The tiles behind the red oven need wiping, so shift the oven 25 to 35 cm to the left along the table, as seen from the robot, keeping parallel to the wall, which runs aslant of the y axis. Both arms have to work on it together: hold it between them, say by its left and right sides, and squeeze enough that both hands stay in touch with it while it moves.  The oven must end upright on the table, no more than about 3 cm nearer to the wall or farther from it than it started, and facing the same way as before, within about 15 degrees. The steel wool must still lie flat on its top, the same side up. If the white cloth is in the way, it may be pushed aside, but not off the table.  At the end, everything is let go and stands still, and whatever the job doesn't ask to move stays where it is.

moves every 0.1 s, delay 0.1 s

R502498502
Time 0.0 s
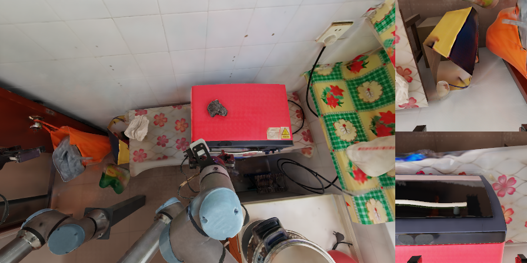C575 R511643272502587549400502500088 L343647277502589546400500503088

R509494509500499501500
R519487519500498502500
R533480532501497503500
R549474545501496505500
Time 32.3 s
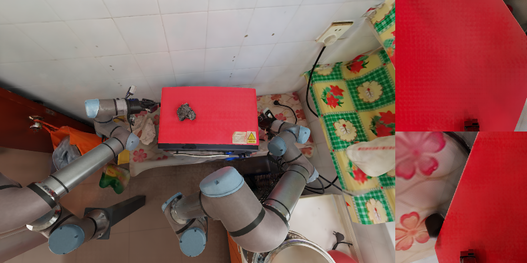C575 R573714333445565552417455468000 L455684339582550530445549568000

R468501497 L482497495
R466501497 L481496495
R464501497 L479496495
R462501496 L478497495
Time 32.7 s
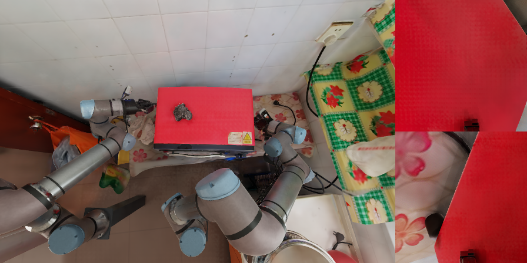C575 R568714332445565552417455468000 L450684338582549530446549568000

R462500496 L477497495
R468500496 L483497495
R467500496 L482497495
R467500496 L482497495
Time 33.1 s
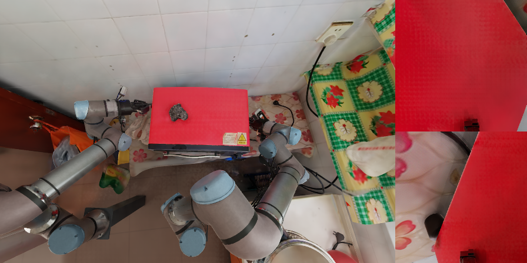C575 R562714331445565552417455468000 L444684338582549530445549568000

R466500496 L480497495
R464500496 L479497495
R463500496 L477497495
R463500496 L477497495
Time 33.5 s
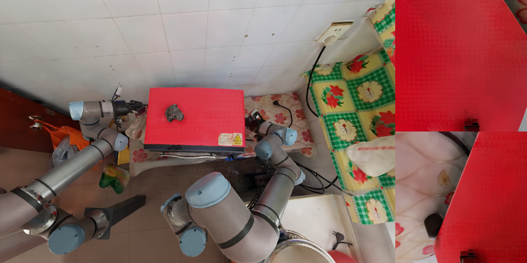C575 R557714330445565552417455468000 L439684337582549530445549568000

R468500496 L483497495
R469500496 L483497495
R468500496 L482497495
R467500496 L480497495
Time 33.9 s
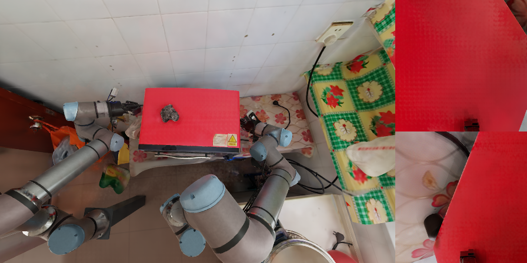C575 R552714329445565552417455468000 L434684336582549530445549568000

R465500496 L478497495
R463500496 L477497495
R462500496 L477497495
R468501497 L482497495
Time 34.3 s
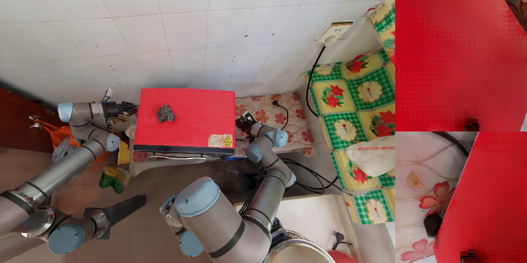C575 R547713328445565552417455468000 L429684335582549530445549568000

R470501497 L484497495
R471501497 L486497496
R474501497 L489497496
R476501498 L490497497
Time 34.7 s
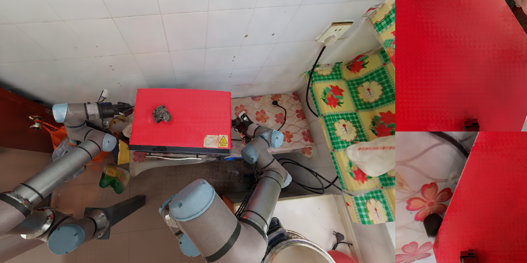C575 R543713328445565552417455468000 L425684334582549530445549568000

R479503498 L493500498
R483504499 L495502499
R487506500 L497504500
R489508500 L498506500
